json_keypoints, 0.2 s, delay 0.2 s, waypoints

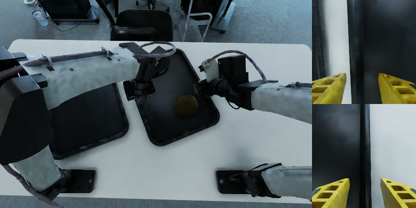R 368 -200 48, 60 18 -78, 37 -92 7, 43. L 320 76 50, 19 20 -96, 36 -92 -12, 44. Camera 60 0 548, 39 0 -92, 0 -100 0
{"right": {"points": [296.1, -221.7, 141.8, 355.9, -170.8, 45.6, 379.6, -229.5, 50.3]}, "left": {"points": [297.2, 52.2, 165.6, 331.2, 46.8, 46.4, 308.0, 105.5, 54.1]}}

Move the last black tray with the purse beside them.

{"right": {"points": [297.4, -222.2, 123.8, 353.9, -172.6, 24.9, 377.7, -231.5, 29.5]}, "left": {"points": [294.9, 59.2, 152.1, 326.4, 54.4, 32.1, 303.5, 113.9, 41.0]}}
